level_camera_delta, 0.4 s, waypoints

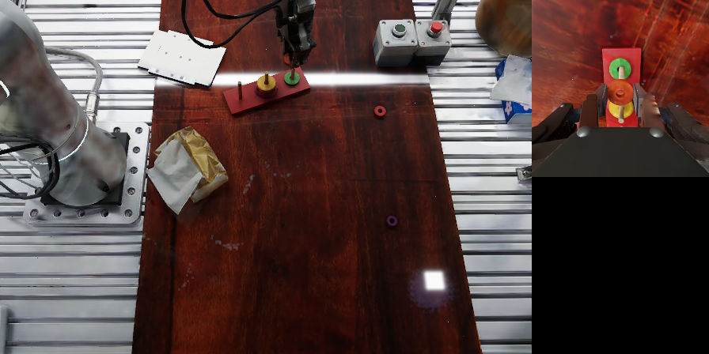R 48 751 567, 0 100 0, 36 0 -93, 30. Camera 847, 0 93 38, 100 0 0

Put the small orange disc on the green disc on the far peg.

R504504500500500500470
